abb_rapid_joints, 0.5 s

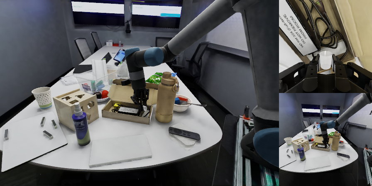R joints -190 -64 106 -115 -92 -6, 519 36 66, -28 1 -96, -6 -100 1, 24. Camera 187 565 446, 51 -75 -43, -82 -57 3
MoveAbsJ [-189.9,-64.5,105.8,-115.2,-92.1,-6.4], vmax, fine, tool0;
g_MoveTo 24.0;

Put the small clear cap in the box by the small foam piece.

MoveAbsJ [-190.3,-63.1,107.5,-117.6,-92.2,-7.6], vmax, fine, tool0;
g_MoveTo 0.0;
